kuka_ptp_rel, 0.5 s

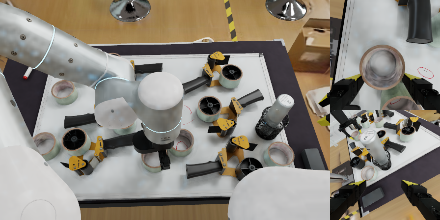R joints -123 92 -50 101 -23 32 -12, 566 -507 175, 0 47 -88, 86 -44 -24, 86. L joints 129 34 8 121 92 47 84, 488 -11 55, 0 0 -100, 98 17 0, 84. Camera 156 -15 894, 51 -1 -86, -2 -100 0

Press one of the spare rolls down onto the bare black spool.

R: GRIP(87.0)
L: PTP_REL {A1 -0.81, A2 5.52, A3 -3.66, A4 3.62, A5 -3.35, A6 -4.04, A7 2.58}
L: GRIP(47.5)
